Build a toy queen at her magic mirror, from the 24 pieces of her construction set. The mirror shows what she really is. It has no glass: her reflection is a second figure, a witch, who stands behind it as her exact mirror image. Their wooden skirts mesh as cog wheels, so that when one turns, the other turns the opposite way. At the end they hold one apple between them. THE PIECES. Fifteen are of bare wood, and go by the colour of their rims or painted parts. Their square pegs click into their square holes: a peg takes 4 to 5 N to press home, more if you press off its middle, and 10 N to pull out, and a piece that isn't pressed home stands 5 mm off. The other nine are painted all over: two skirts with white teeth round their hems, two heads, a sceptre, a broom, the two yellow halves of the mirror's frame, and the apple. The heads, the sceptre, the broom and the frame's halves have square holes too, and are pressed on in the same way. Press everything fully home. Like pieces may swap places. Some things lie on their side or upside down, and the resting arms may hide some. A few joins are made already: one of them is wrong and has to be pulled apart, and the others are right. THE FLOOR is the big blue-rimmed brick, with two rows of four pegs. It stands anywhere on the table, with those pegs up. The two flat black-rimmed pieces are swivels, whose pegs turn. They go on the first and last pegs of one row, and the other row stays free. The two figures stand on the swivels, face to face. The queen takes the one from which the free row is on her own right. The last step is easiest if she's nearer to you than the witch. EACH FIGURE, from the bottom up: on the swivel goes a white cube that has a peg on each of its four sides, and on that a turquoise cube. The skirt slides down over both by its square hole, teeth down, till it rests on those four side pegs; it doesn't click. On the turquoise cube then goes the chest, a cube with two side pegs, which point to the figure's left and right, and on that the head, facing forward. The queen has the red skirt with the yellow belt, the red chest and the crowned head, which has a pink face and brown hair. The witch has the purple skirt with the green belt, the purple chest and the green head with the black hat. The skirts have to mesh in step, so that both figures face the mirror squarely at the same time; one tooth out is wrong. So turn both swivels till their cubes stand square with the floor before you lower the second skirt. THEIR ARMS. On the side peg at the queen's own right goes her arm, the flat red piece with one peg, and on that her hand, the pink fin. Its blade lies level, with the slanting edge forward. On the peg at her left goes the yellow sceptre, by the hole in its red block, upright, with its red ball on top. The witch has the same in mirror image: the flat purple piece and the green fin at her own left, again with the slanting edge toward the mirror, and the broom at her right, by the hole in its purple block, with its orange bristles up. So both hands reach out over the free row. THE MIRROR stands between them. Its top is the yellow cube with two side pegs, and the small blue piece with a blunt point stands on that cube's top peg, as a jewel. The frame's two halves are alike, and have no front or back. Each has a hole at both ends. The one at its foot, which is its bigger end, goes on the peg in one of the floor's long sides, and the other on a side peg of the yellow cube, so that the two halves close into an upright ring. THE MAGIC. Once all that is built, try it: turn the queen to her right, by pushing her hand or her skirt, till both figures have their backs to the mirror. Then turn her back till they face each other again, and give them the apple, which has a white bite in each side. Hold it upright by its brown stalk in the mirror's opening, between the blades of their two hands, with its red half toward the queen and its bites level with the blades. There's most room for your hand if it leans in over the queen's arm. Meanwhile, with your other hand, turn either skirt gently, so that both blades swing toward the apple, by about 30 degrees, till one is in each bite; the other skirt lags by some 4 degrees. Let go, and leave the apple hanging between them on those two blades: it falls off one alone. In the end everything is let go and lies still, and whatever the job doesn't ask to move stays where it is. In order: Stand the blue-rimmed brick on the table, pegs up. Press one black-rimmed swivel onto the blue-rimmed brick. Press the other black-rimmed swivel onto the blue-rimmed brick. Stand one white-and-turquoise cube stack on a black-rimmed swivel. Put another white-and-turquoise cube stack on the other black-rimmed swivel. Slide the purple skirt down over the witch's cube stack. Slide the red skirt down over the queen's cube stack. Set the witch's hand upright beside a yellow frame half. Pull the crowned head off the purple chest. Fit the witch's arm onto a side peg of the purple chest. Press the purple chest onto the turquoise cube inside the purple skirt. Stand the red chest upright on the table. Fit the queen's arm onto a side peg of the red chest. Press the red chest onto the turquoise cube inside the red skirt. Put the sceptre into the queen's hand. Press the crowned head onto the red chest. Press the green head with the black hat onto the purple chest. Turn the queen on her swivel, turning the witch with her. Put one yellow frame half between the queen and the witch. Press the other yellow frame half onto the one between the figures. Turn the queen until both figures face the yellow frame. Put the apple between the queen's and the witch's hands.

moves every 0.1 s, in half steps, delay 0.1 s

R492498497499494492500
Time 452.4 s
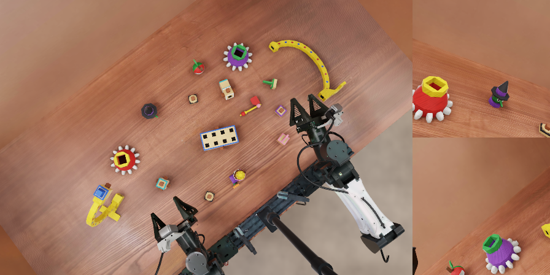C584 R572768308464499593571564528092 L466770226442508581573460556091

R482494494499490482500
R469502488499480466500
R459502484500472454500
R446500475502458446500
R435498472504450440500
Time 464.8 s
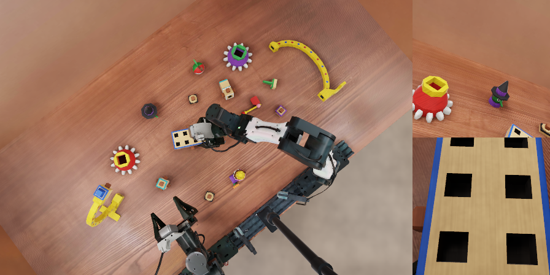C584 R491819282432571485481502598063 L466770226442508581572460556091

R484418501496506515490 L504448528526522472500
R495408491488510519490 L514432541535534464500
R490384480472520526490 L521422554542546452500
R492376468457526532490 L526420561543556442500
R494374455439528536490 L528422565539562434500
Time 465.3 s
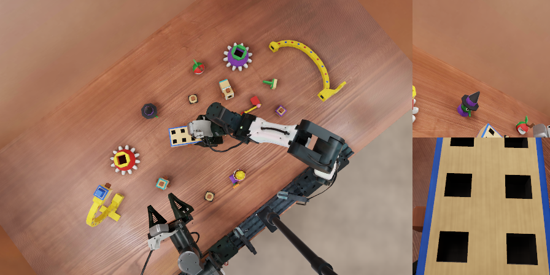C584 R488806282423563487489507599063 L464761233455502589567435535091

R499376446423528537490 L532420566537568430500
R503378441410524534490 L535420565531568431500
R505376441403518531490 L535422563524568430500
R507374439399508525490 L533432559517560439500
R508374438398500524490 L529438553512552449500
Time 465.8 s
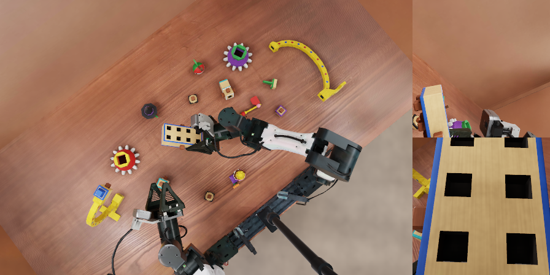C584 R483782274407532480498549587063 L467750246489497599538407501091

R502354438400490524490 L522456543508536463500
R501340440400480524490 L520458533507524478500
R499356443401474514490 L517466521506516489500
R495370445402466505490 L511470511507510498500
R498392450413464498490 L509480505504506501500
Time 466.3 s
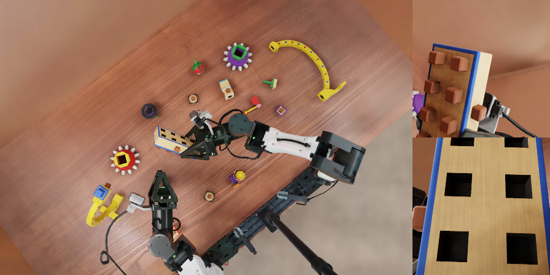C584 R480755264407497463479587545063 L469747252502496600520402495091

R502418456424462494490 L510492503503506500500
R505454468443470491490 L509494502
R504474478459476491490 L509494502
R508504486473486489490 L509496502
R510522490485492491490 L508496503
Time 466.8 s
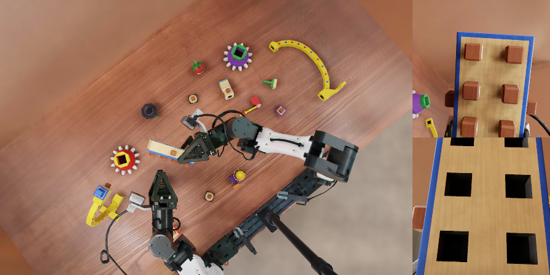C584 R479747258414485451478597509063 L469746252502495600520402494091

R511516493491496495490 L508496503
R511512496495498496490 L509496502
R511508496 L509496502
R512504497 L509496502
R512504497 L508496503
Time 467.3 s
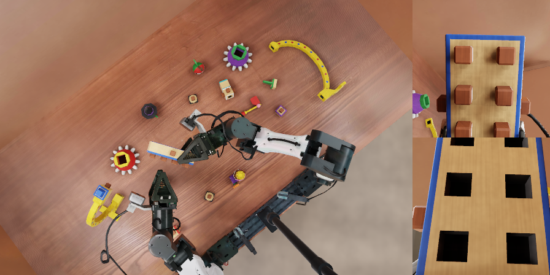C584 R479748258415485450479598505063 L469746252502495600520402494091

R512504497 L508496503
R512504497 L506498502
R512504497 L506498502
R511500496 L504498501
R510498497 L504498501
R510498497 L504498501
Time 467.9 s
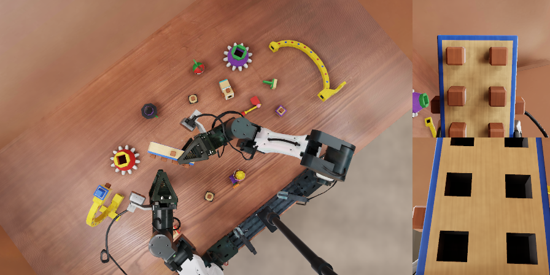C584 R479749258415485450480598505063 L470746252503494600520402494091

R510498497 L504498501
R510498497 L503498502
R510498497 L503498502
R508494499
R508490499
R506486499 L503498502
R506486499
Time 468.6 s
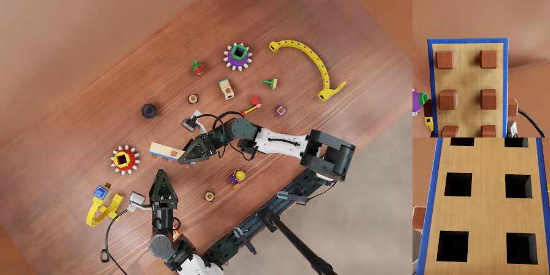C584 R480750257414486450482598504063 L470746252503494600520402494091

R506484499502500507490
R506484499502500507490
R506486499
R506488499
R506490499
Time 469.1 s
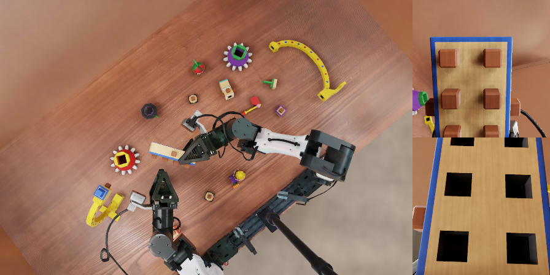C584 R480750257415486450481598504063 L470746252504494600520402494091

R506490499
R506488499
R504488501
R504488501
R506488499
R506488499
R504488501 L498488519
R504488501 L495480539503500502500
R504488501 L492480559
R504488501 L486484567504494501500
R504488501 L483490561501490498500
R504490501 L481490551500488500500
